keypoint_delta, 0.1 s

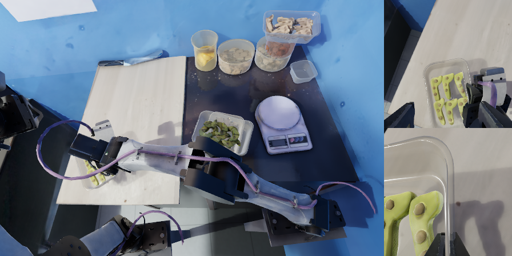R -352 618 249, -48 74 46, 84 25 48, 3. L -405 345 216, -20 83 53, 94 1 34, 46. Camera 703, -10 89 45, 99 11 0

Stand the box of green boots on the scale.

R506493501503500503495498499 L500500500496500498504500502
